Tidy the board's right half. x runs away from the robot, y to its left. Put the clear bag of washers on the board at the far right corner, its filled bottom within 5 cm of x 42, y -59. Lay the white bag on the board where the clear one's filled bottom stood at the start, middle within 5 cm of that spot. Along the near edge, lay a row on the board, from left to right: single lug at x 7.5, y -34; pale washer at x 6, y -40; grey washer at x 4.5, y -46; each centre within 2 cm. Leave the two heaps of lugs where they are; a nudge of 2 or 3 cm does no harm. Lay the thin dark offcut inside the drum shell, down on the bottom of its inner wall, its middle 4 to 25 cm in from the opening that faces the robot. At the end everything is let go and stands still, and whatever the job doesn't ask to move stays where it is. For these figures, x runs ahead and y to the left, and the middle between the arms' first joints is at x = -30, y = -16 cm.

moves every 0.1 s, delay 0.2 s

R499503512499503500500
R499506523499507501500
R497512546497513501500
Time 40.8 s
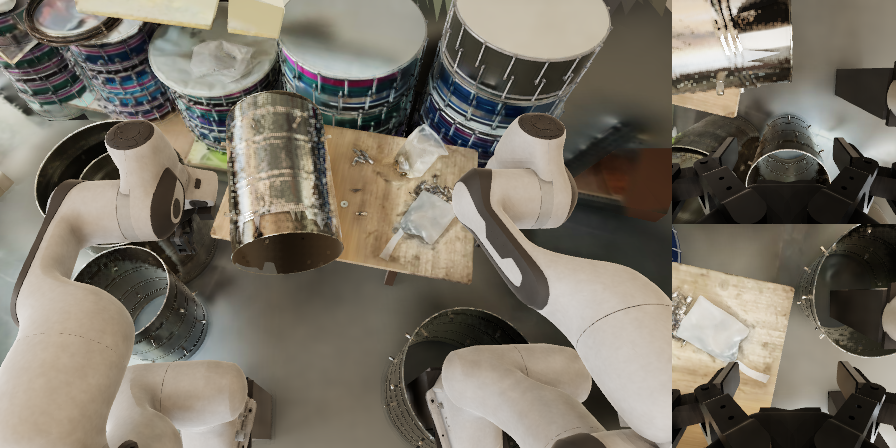C561 R577706359500600498500498400085e579621243 L422704354500600502503502400085e428621235

R496519564495518502500
R495526580493522503500
R494531590491523504500
R493533595490524504500
R493533597491525504500
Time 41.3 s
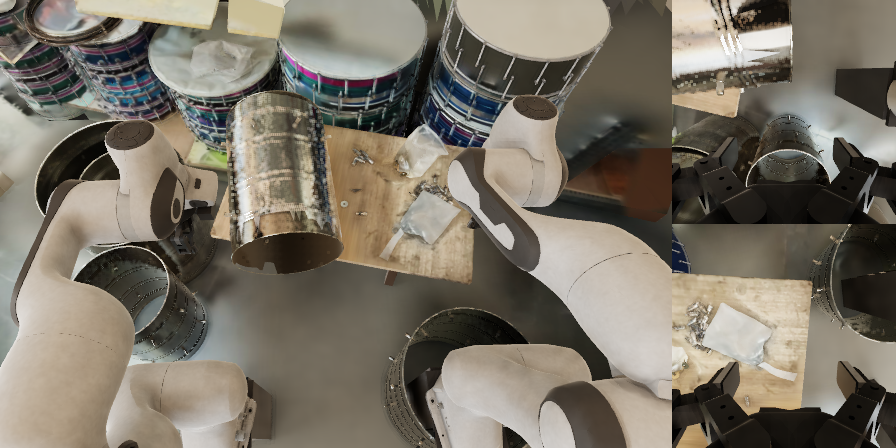C561 R576708374499600500483499401085e579616258 L422704354500600502503502400085e428621235

R493531597492525504500
R492529595492525504500
R492528594493525504500
R492526592493525504500
R492526591493525504500
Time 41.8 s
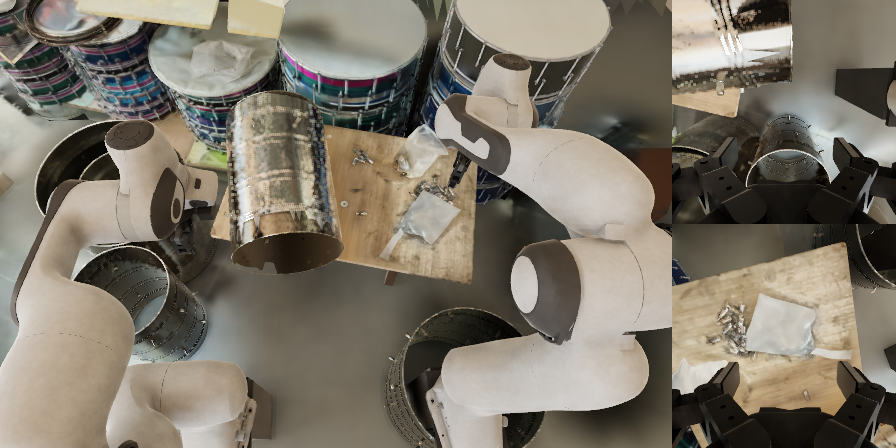C561 R575718406494600493455491411085e578616296 L422704354500600502503502400085e428621235

R492526591492525504500
R493527591493524504500
R494528591493524504500
R493536576494520504500
R492543561495516503500
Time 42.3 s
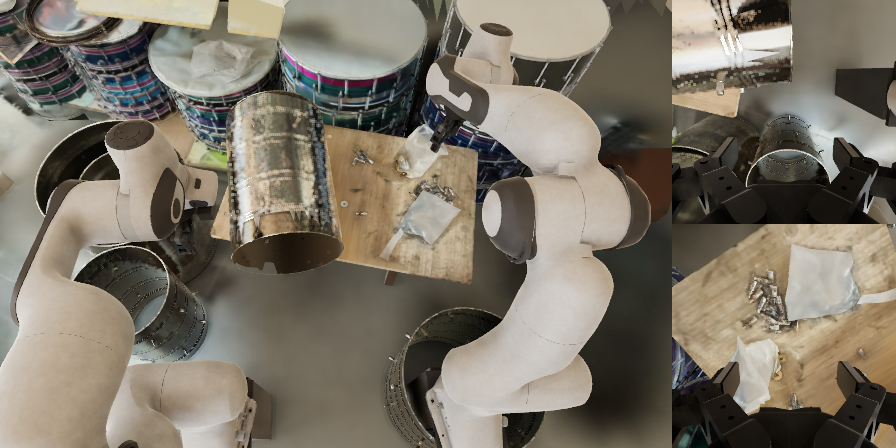C561 R572725437488599490431485430085e579629326 L422704354500600502503502400085e428621235

R491548537496510503500
R491548518497506502500
R490542506498504501500
R490535501499503501500
R489530500
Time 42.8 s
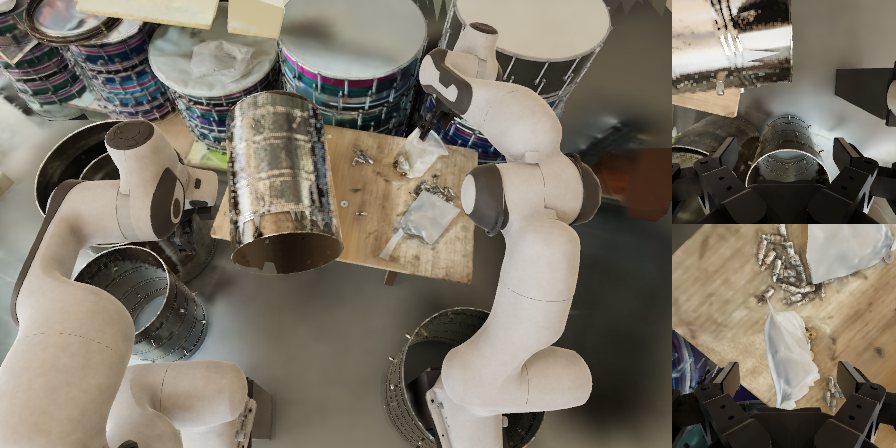C561 R570741453484598488421480442085e579647344 L422704354500600502503502400085e428621235

R489529498
R491522497
R493515498
R494509498
R495505499
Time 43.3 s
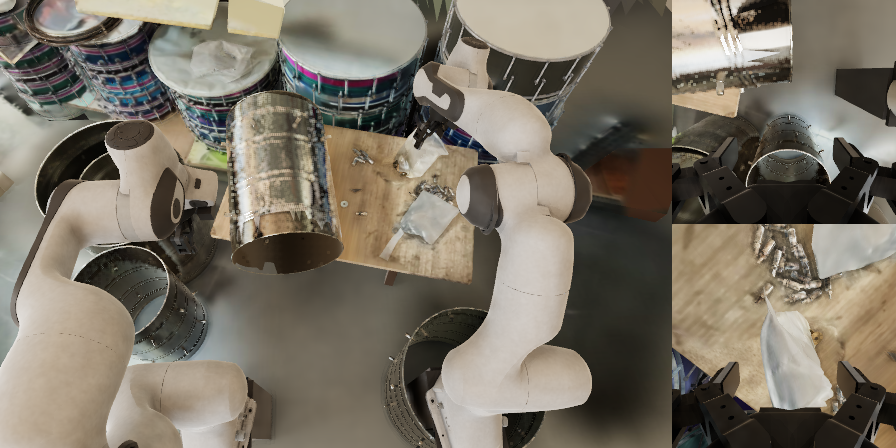C561 R568750453484598488421480442085e578651347 L422704354500600502503502400085e428621235

R495505499
R495505499
R496505499
R497504499
R499503499
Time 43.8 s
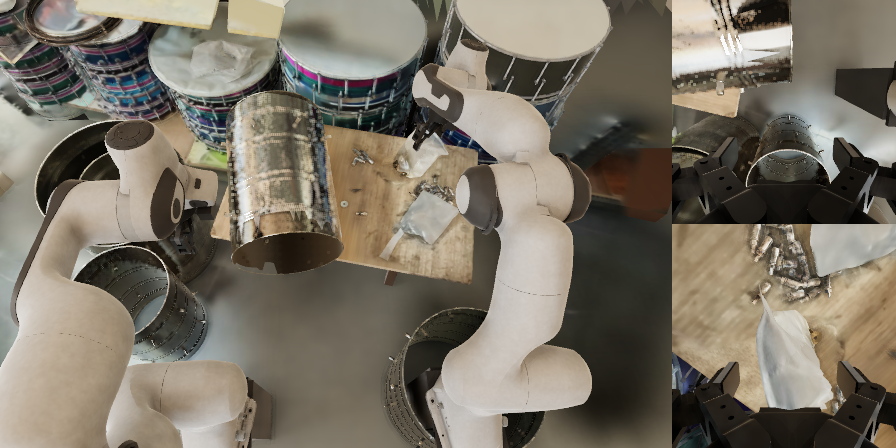C561 R567751453483598488421479443085e578651347 L422704354500600502503502400085e428621235

hold
hold
R502500501
hold
hold
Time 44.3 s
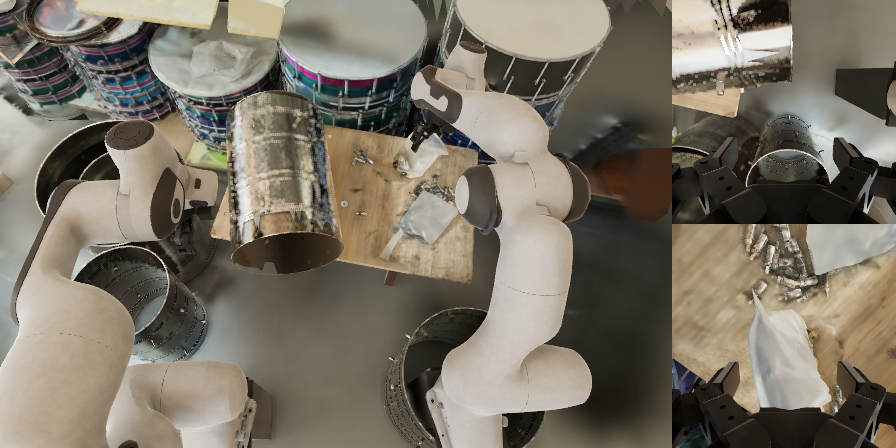C561 R567752453483598488420479444085e578651347 L422704354500600502503502400085e428621235

hold
hold
R500499500500500500460
R500499500500500500460
R501499500500500500460
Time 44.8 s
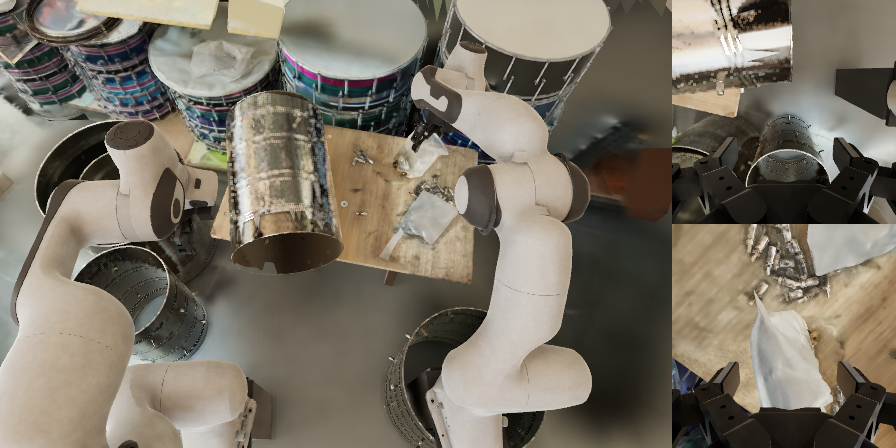C561 R567752453483598488420479444085e578651347 L422704354500600502503502400085e428621235

R500499501500500500460
R500499500500500500460
R500499500500500500460
R500499500500500500464
R500499501500500500479
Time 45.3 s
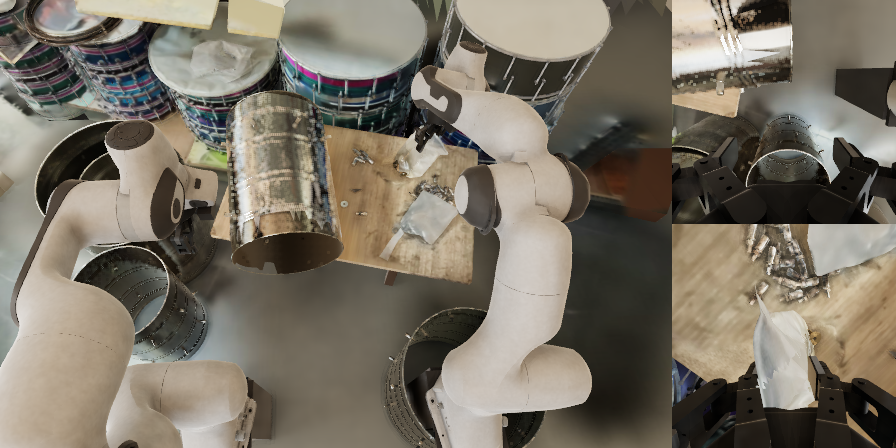C561 R567752453483598488420479444028e578651347 L422704354500600502503502400085e428621235

R500499500500500500491
R500499500500500500492
R500499500500500500492
hold
R497490500
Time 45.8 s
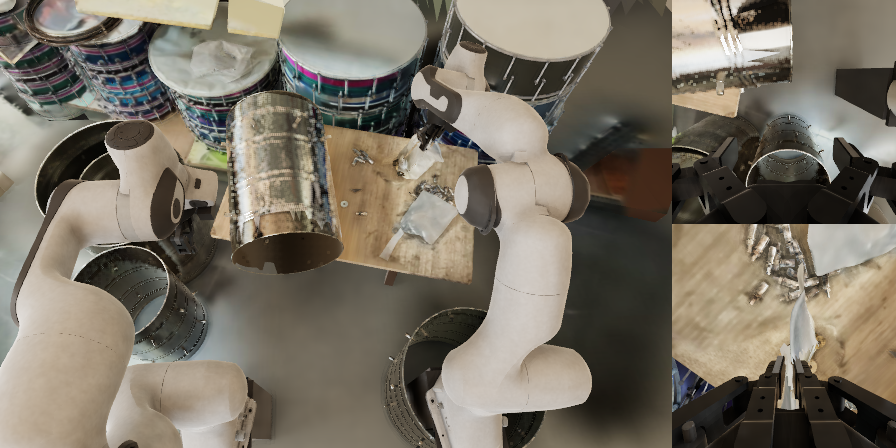C561 R567752453483598488420479444008e578651347 L422704354500600502503502400085e428621235

R495481499
R490465497
R487451494
R486442492
R486439491
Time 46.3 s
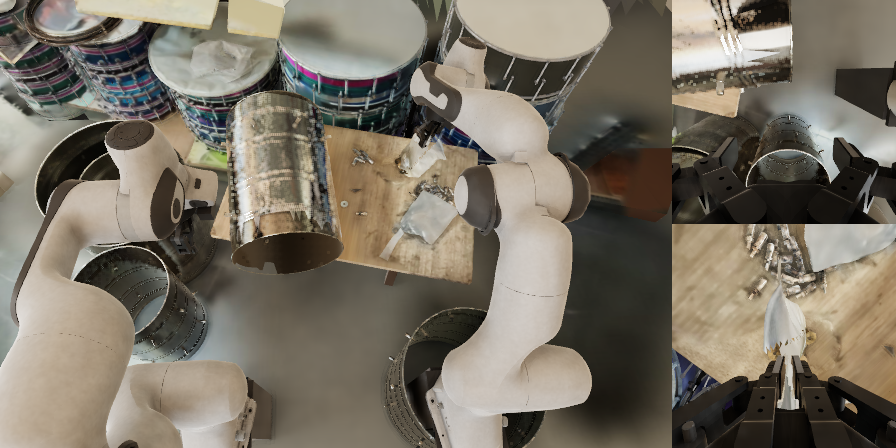C561 R565748454483598489420479443008e577649346 L422704354500600502503502400085e428621235

R489449491
R492460492
R496478494
R499491495
R502498496
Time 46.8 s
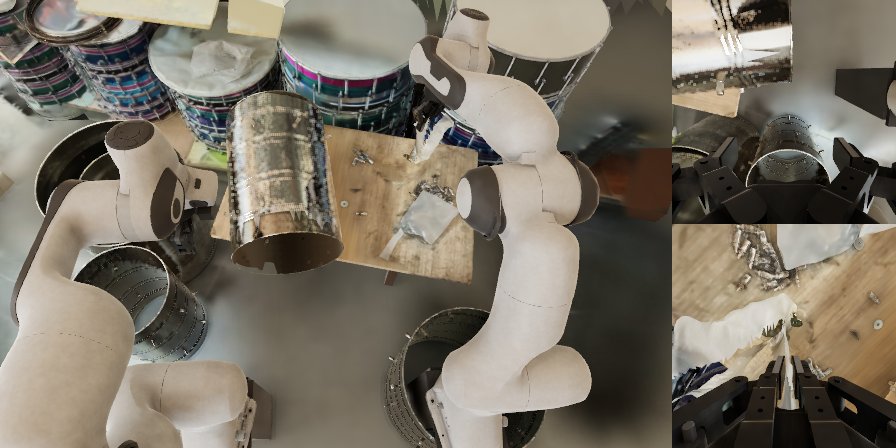C561 R560728453482598489420479443008e576643342 L422704354500600502503502400085e428621235

R502500496
R502500496
R502500496
R502500497
R502500498
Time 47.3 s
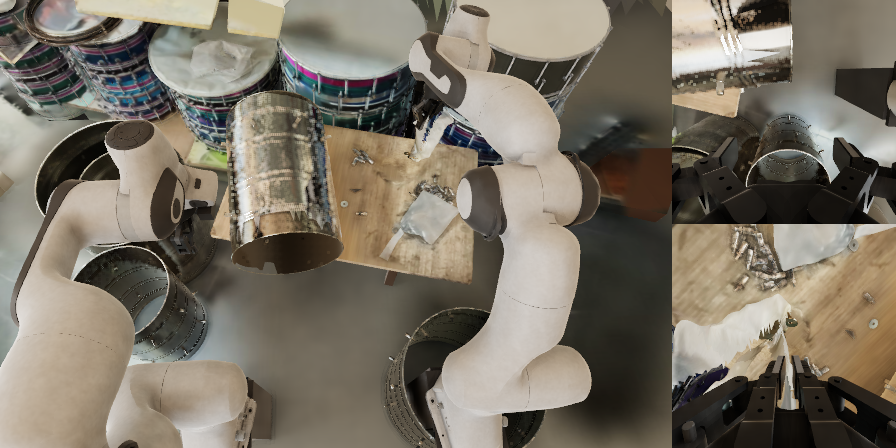C561 R560727452482598489420479444008e575643341 L422704354500600502503502400085e428621235

R502500499
R502500500
R502499500
R502499500
R502499500
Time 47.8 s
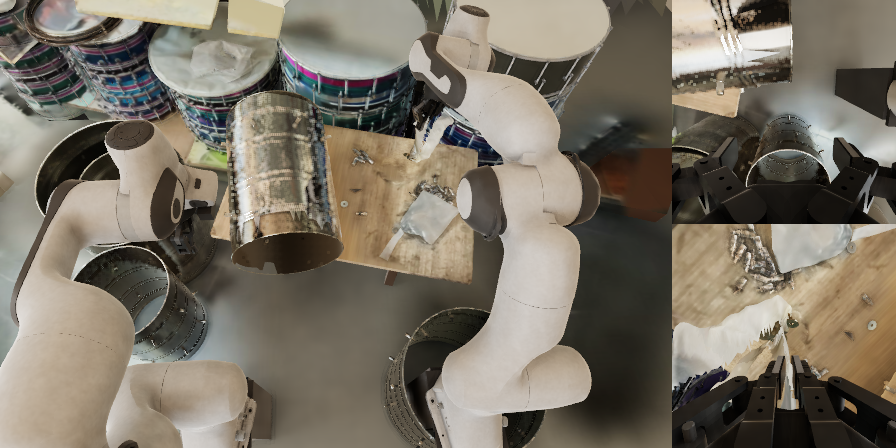C561 R560727451482598488420479444008e575643341 L422704354500600502503502400085e428621235

R502499500
R502499500
R502499500
hold
hold
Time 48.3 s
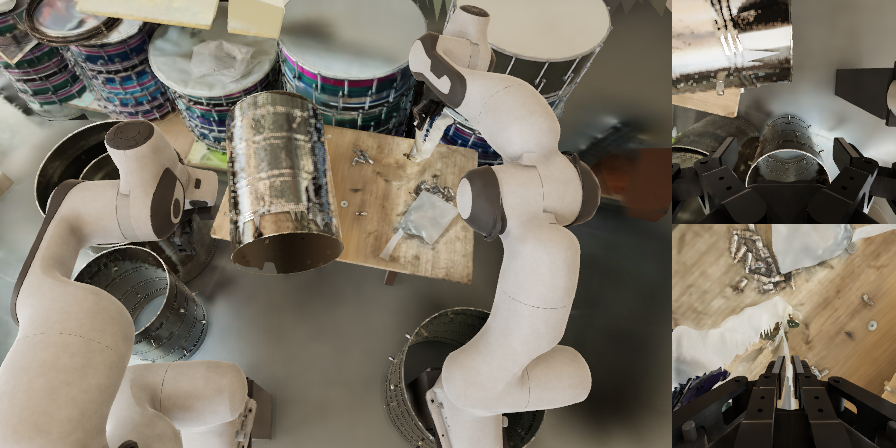C561 R560727451483598488420479444008e575643341 L422704354500600502503502400085e428621235

R503500500500493500492
R506500500500487500492
R510500501499475500492
R514501503499466501492
R516503506499460501492
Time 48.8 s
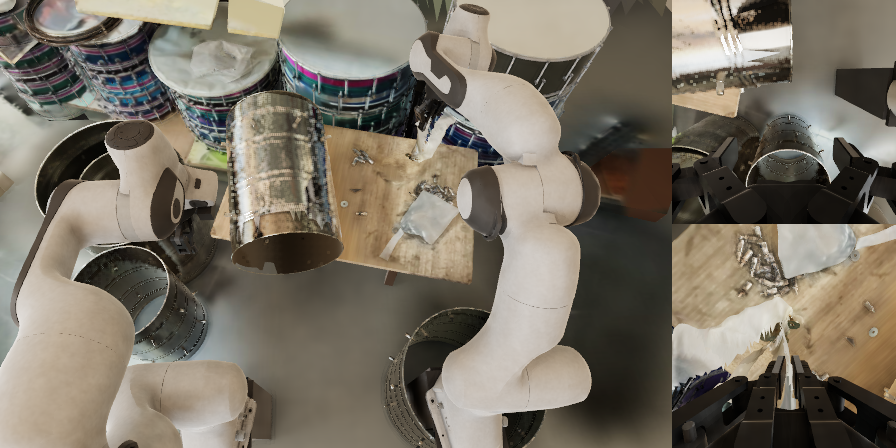C561 R562726451485598486423480439008e576643341 L422704354500600502503502400085e428621235

R517505509499456502492
R517507510499455502492
R516507510499454502492
R516506509499454502492
R515505508499453502492
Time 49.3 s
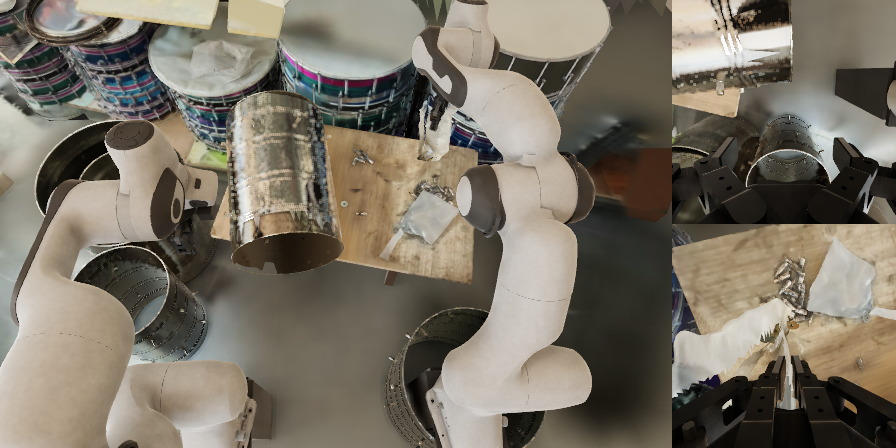C561 R569725450495598479461479411008e577647345 L422704354500600502503502400085e428621235

R515504507499453503492
R515503507499453503492
R516503506498453502492
R516503506498453502492
R516504506498453502492
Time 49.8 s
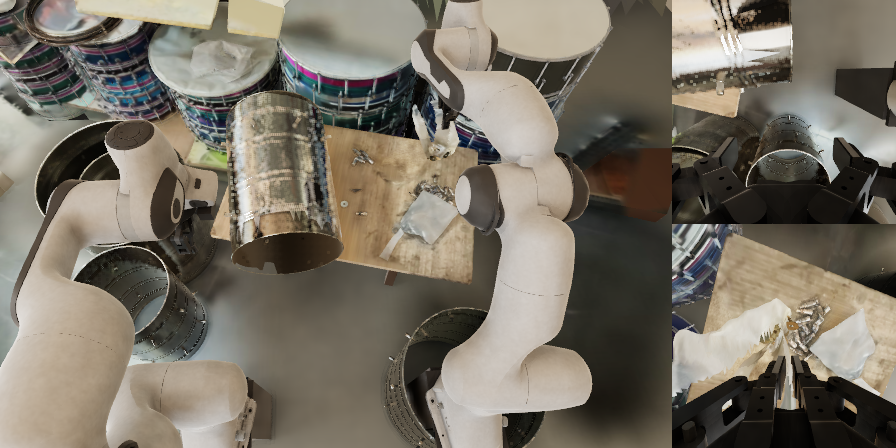C561 R577726451508597478515477404008e578650347 L422704354500600502503502400085e428621235

R515505506499453502492
R515506504499452502492
R515505501499452502492
R515503497498452502492
R515501495498452501492
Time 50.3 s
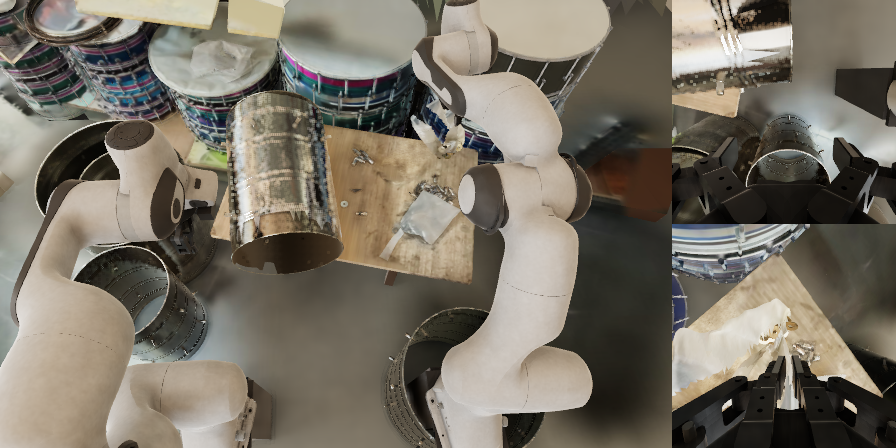C561 R585726455520597484565475428008e579650346 L422704354500600502503502400085e428621235

R515500494498452501492
R514501493498452501492
R514502493498452501492
R514503493499452501492
R514507494499453501492
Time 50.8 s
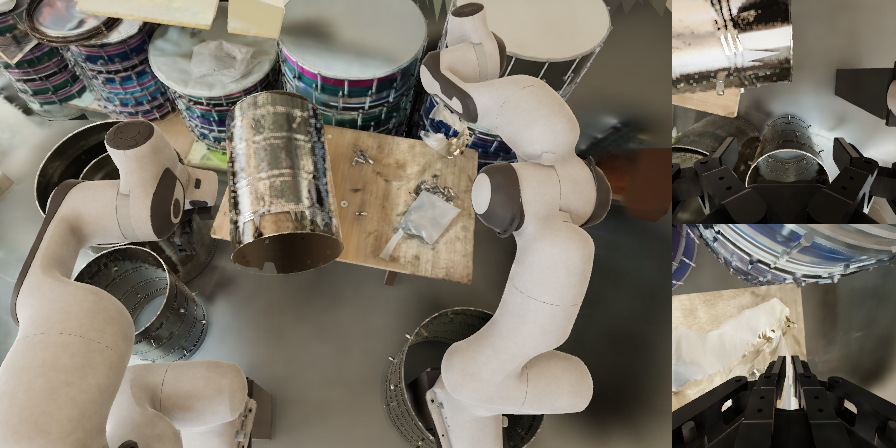C561 R593726456526596495593474475008e583644342 L422704354500600502503502400085e428621235

R514511494499453500492
R509524496499463500492
R504535499499472500492
R498542500499482500492
R494545502500489501492
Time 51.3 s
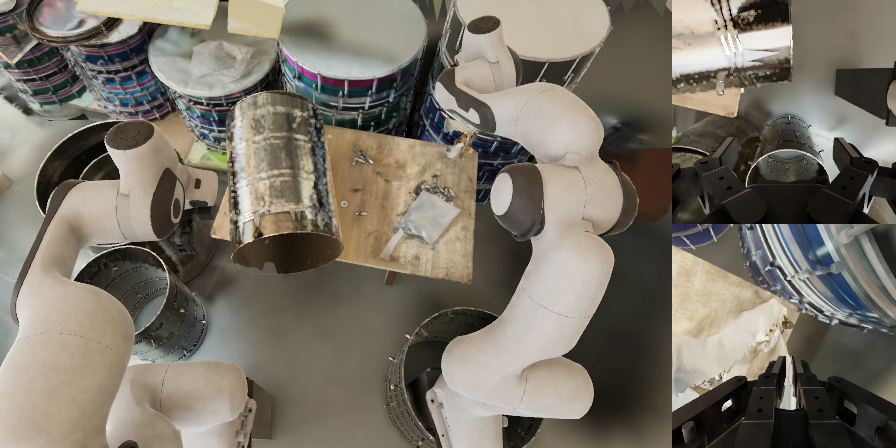C561 R601728457526596507593473525008e587639337 L422704354500600502503502400085e428621235

R492545504500493501492
R494543504500495501492
R495539504501496501492
R496535503501497501492
R497525502501497501492
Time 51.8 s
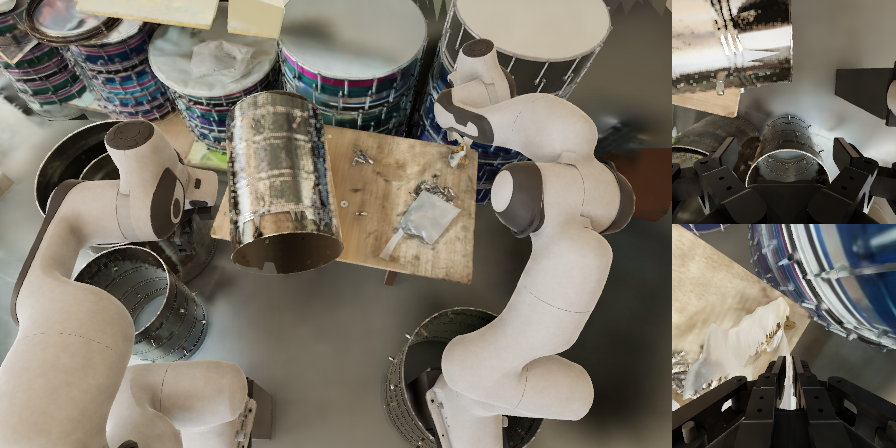C561 R600742457525596508590474535008e589642340 L422704354500600502503502400085e428621235

R497516501
R497510501
R497506501
R497506501501498500540
R497506500501498500540
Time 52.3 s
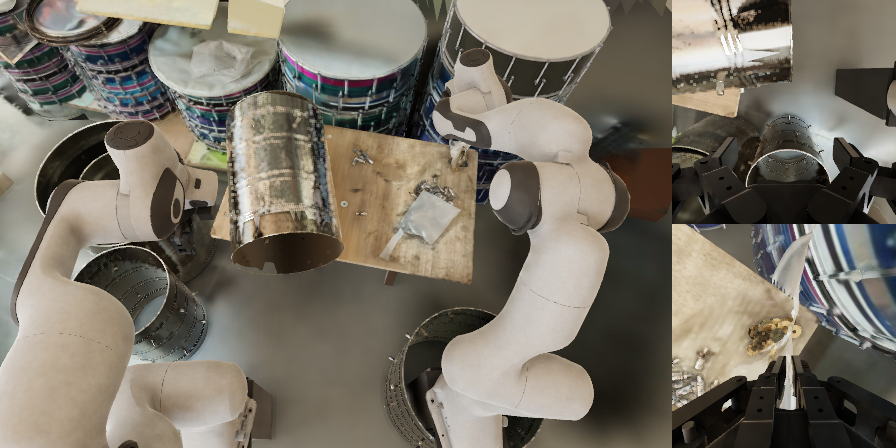C561 R600748458524597508590474536008e590645342 L422704354500600502503502400085e428621235

R497506499501499500540
R498505499500499500540
R499503499500500500530
R500500500500500500517
R500499501500500500505
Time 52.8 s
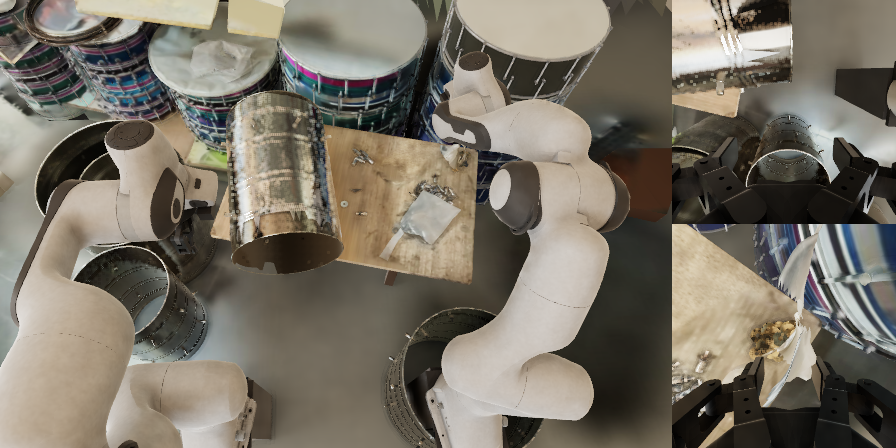C561 R600750458524597510589474537049e590645342 L422704354500600502503502400085e428621235

hold
hold
hold
hold
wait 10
R496488498
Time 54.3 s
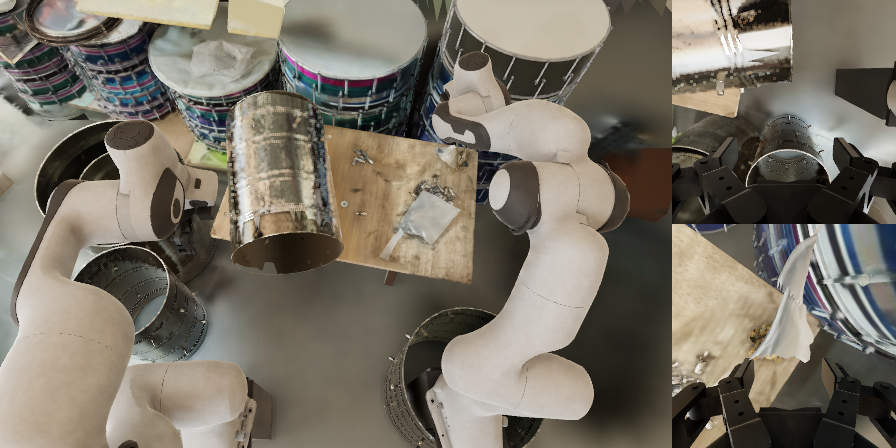C561 R600750458524597510589474537060e589644342 L422704354500600502503502400085e428621235

R493477497
R487455493
R481436489
R468438471500506503500
R458448454500512504500
R452475435500519506495
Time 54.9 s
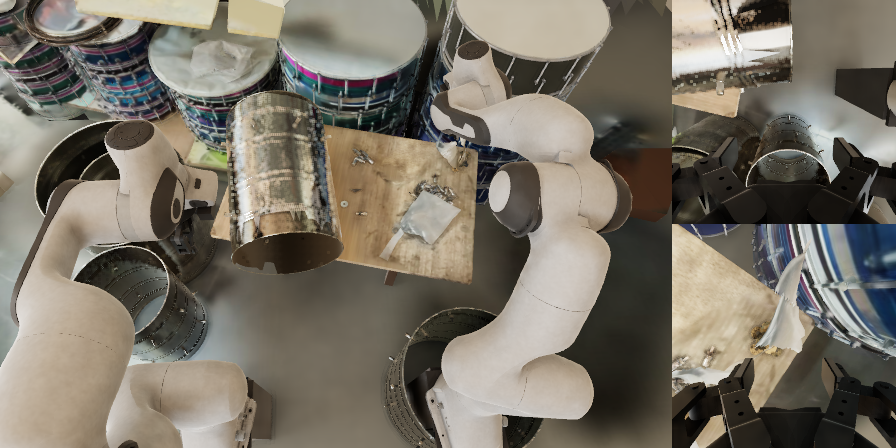C561 R597739458525596510589473536060e588641339 L422704354500600502503502400085e428621235

R449499421499524507495
R450518415499526507493
R452528415500528507500
R453533418502529507500
R454535420502529508500
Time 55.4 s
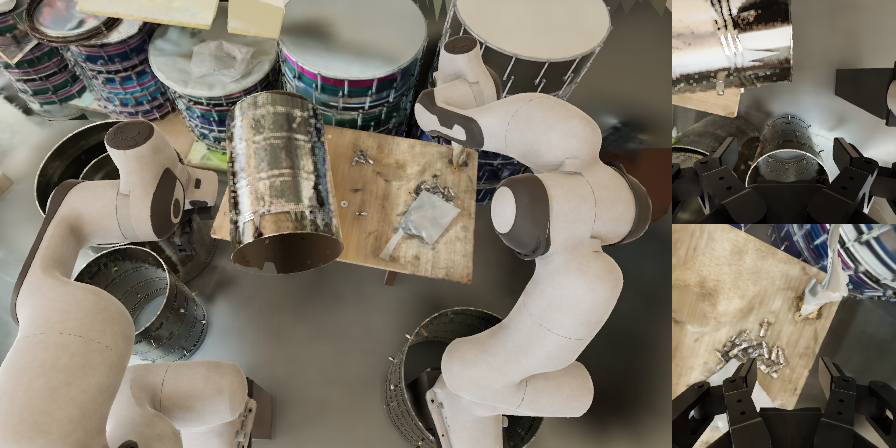C561 R580731440520598504597480514054e582629326 L422704354500600502503502400085e428621235

R455535421502529508500
R455534421502529508500
R456533422502530507494
R456532422503530507494
R456531423503530507492
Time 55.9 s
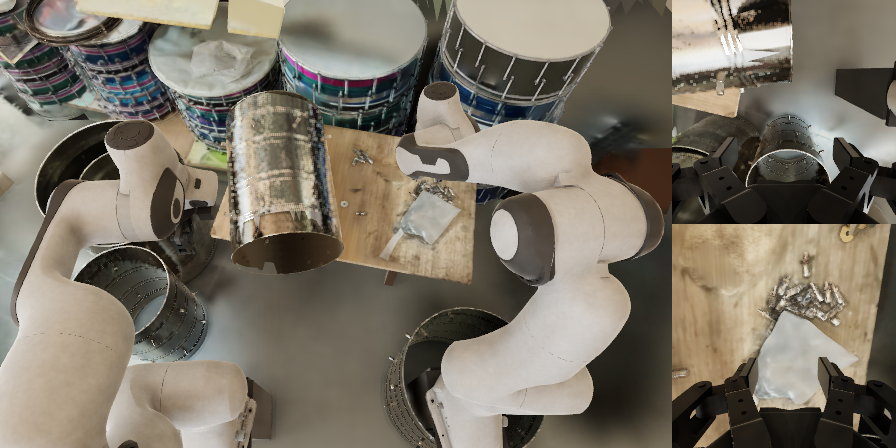C561 R562745414511599499597489480053e577622315 L422704354500600502503502400085e428621235

R456531423503529507500
R464534434502525506500
R472537444502521504500
R485538463501514503500
R494539478501509502500
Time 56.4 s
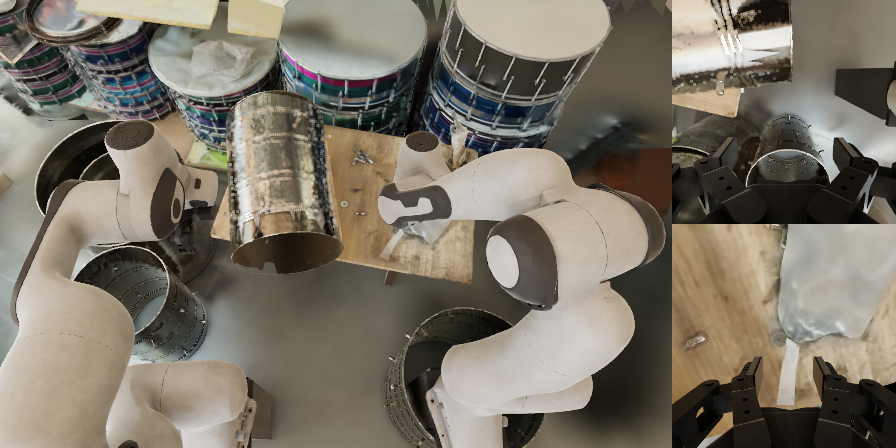C561 R545758391502600499586497449045e573619309 L422704354500600502503502400085e428621235

R498535489500505501500
R500532495500503500500
R500527497
R498523498
R497516499
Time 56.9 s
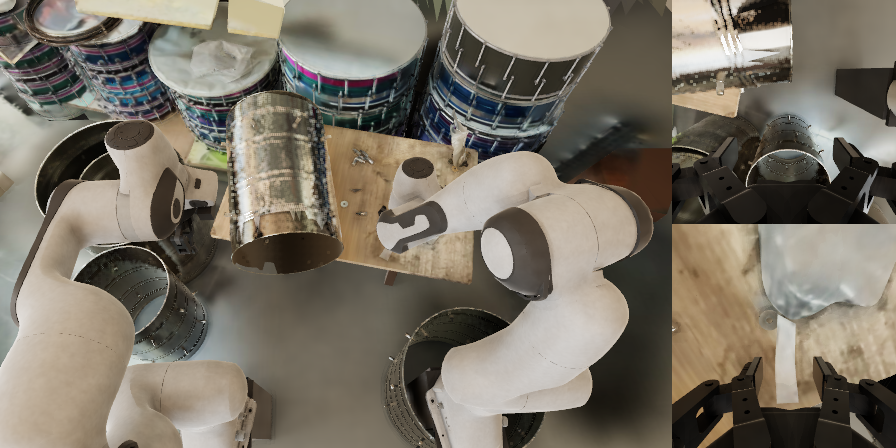C561 R543769383500600499581499441045e573621313 L422704354500600502503502400085e428621235

R497511500
R497507500
R497505500
R497505500
R497505499
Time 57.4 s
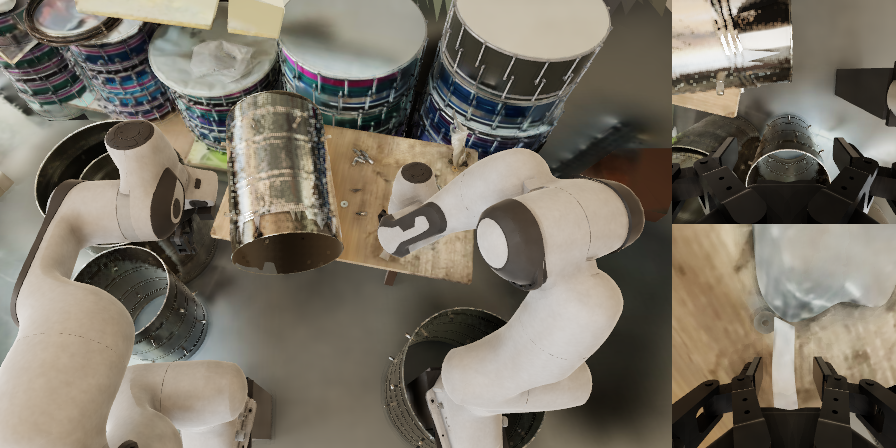C561 R543772383500600498581499441045e573623317 L422704354500600502503502400085e428621235

R498505499
R499504499
R500503499
hold
hold
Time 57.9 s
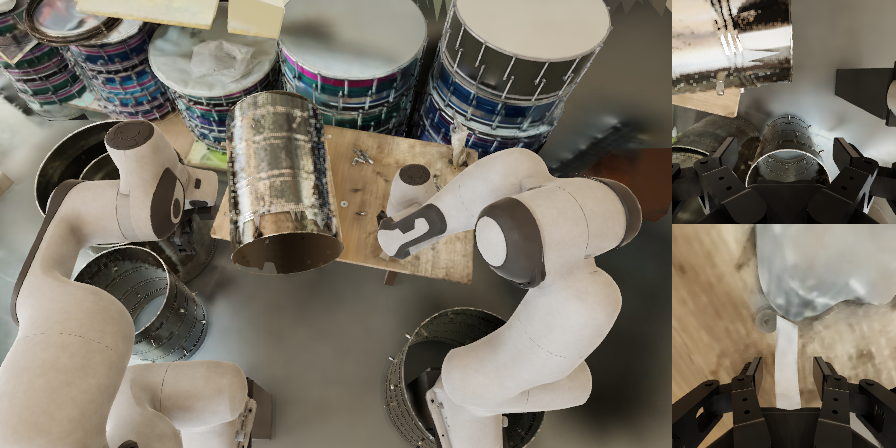C561 R543773383500600499580499440045e573623317 L422704354500600502503502400085e428621235

hold
hold
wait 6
R500499500501500500460
R500499500500500500460
R500499500500500500460
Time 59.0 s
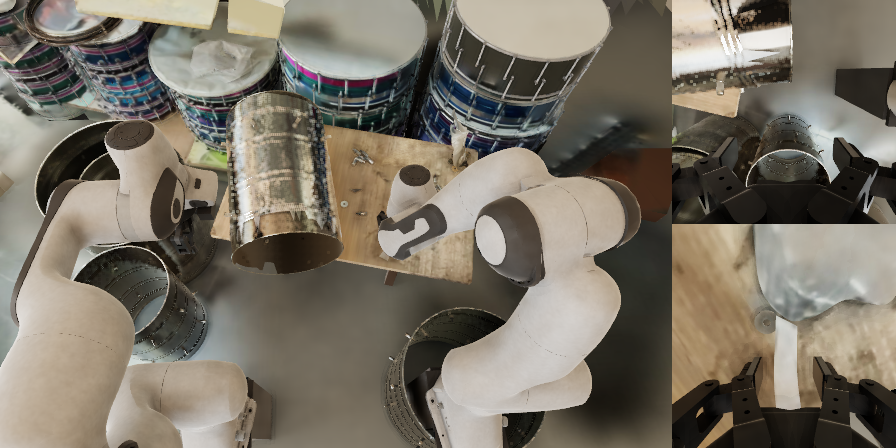C561 R543774383500600499580499440045e573624318 L422704354500600502503502400085e428621235

R501499499500500500470
R501499499500500500480
R501499499500500500480
R502487500500500500481
R503474501
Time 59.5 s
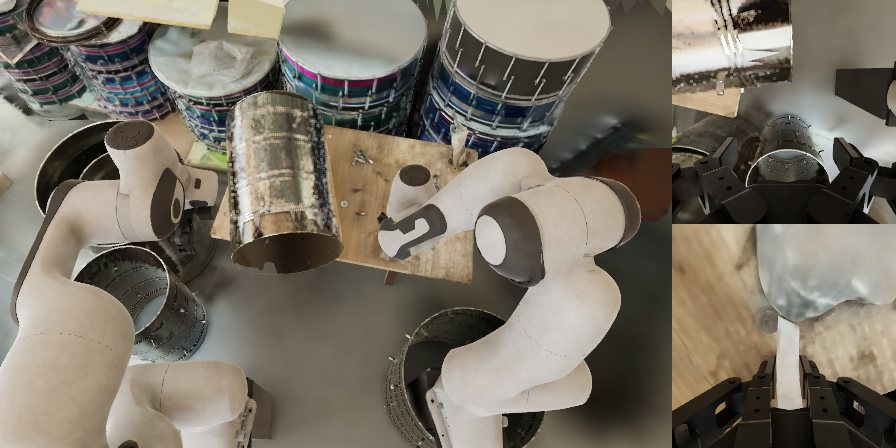C561 R543774383500600499580499440019e573623317 L422704354500600502503502400085e428621235

R506457502
R508444502
R513435504
R517431506
R522429509
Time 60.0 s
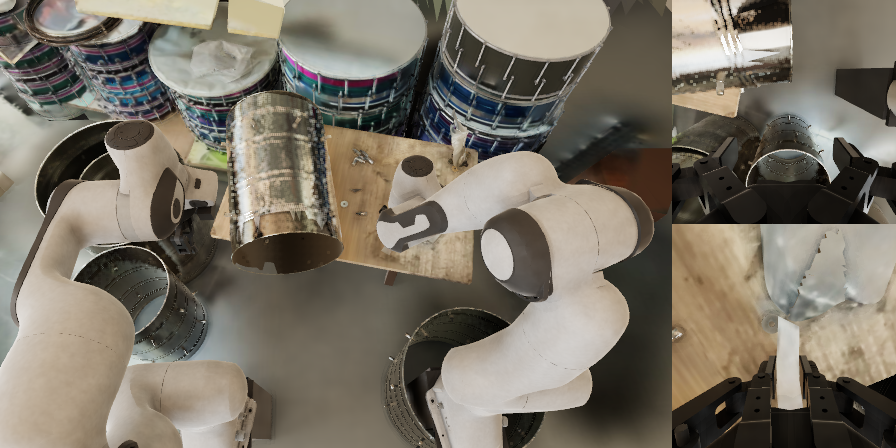C561 R544764385501600500580499439019e573620310 L422704354500600502503502400085e428621235

R525430511
R527431513
R528432515498499503490
R523443513498499503490
R518455511498498503490
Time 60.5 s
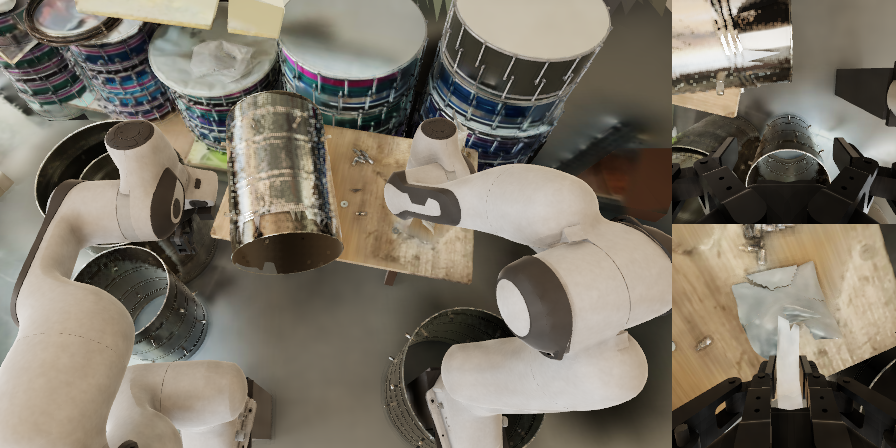C561 R552738390503600501579498439019e573614292 L422704354500600502503502400085e428621235

R508474505498498504490
R501490500498498504490
R497499497497498504490
R497502496497498504490
R497502496497498504490
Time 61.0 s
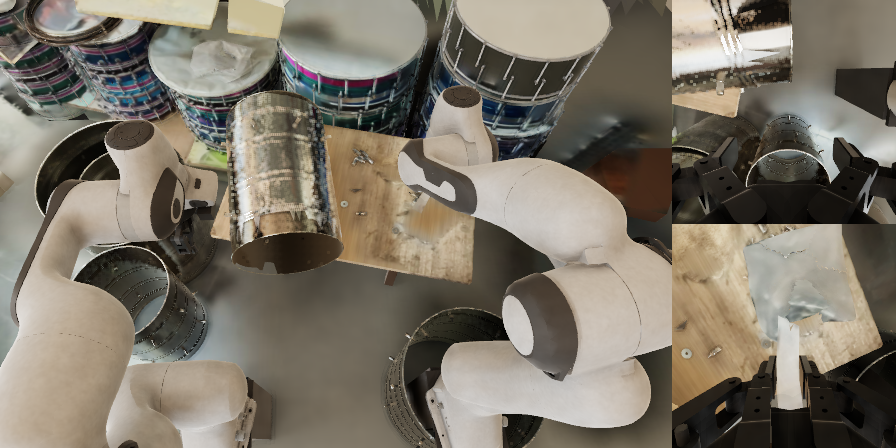C561 R559724395503600502579499439019e573613286 L422704354500600502503502400085e428621235

R496501497498498504490
R498501498498498503490
hold
hold
hold
